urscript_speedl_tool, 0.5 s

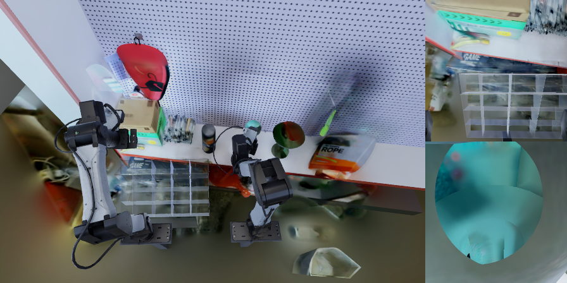R 190 869 573, 43 32 84, 89 -4 -45, 36. L -331 663 420, -3 87 49, 100 1 4, 98. Camera 1314, 0 85 53, 100 0 0

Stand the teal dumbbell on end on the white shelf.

speedl(in_tool([-0.024, -0.002, 0.008, -0.01, 0.00, 0.00]), a=5) # right
rq_move(255) # right
speedl(in_tool([0.000, 0.000, 0.000, 0.00, 0.00, 0.00]), a=5) # left
rq_move(0) # left
